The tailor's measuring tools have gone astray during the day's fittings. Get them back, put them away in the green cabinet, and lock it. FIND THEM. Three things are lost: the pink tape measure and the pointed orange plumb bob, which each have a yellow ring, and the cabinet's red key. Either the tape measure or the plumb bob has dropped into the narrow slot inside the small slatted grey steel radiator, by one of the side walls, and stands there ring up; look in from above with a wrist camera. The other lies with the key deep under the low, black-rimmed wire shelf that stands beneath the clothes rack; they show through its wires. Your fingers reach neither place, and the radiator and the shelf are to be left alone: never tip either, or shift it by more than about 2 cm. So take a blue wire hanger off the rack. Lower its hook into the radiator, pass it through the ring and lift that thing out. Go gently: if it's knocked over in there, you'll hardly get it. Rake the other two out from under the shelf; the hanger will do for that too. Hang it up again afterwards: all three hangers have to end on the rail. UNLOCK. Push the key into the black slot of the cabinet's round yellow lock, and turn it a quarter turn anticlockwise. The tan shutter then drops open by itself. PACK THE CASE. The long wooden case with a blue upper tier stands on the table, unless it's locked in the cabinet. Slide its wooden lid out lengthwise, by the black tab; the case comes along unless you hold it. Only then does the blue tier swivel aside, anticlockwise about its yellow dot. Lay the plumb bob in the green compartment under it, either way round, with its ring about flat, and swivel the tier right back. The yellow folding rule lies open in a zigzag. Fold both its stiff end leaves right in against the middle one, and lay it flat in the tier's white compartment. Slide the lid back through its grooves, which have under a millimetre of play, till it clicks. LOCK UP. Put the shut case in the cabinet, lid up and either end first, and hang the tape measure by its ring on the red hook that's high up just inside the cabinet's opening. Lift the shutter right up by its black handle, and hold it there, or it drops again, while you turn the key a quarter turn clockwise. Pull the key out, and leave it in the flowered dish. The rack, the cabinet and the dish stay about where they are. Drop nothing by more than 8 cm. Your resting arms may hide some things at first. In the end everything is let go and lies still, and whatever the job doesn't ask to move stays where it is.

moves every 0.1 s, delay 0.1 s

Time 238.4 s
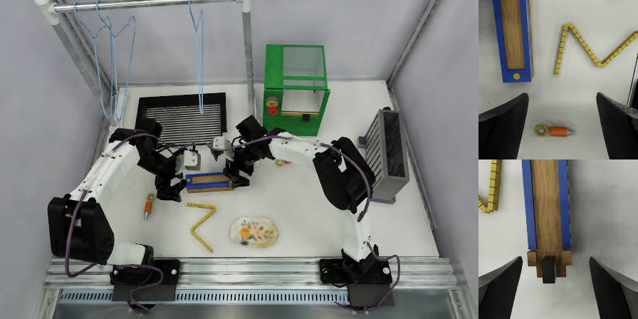C560 R483736367432573494502510599074 L450713351557582492504487401079

R522466495508496533500 L499513529506497528500
R522470494509495530500 L496512528507497525500
R520473494509495525500 L494510527507497522500
R509474496509495519500 L493506522507496515500
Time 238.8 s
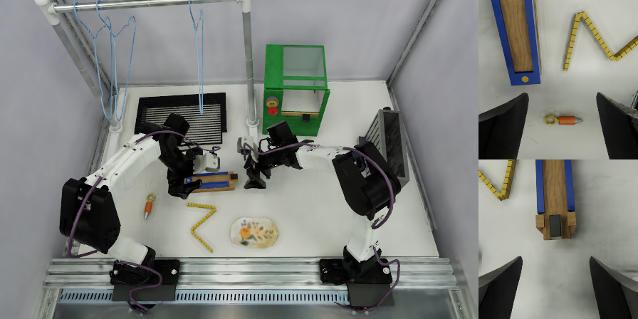C560 R494734365414552497502509600074 L453719354532594490503489401079

R500475498508495514485 L492507523507498516500
R493476498508495510485 L492510524507500517500
R494479498507496508489 L493511524506501517500
R496482498505497506476 L493512522505502516500
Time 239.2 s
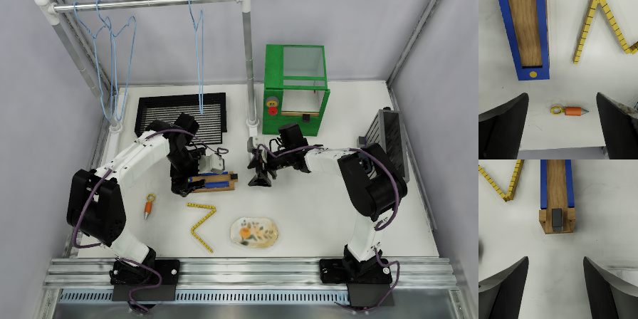C560 R496731366410543497499506600060 L451722358518598492504491400079

R497484497505497505477 L492508520506501513500
R497486498504498504483 L492505520506501511500
R498491498503499502500 L493504519506501510500
R499498498 L494505518505501510500
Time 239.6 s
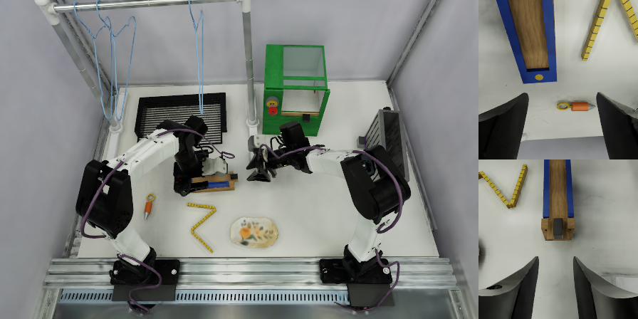C560 R495728366408540497497502600037 L450726360508599492503492400079

R500502498 L495506518505502510500
R500504498 L496504516505501508500
R500503499 L497501515505501506500
R500503499 L497498514505500504500
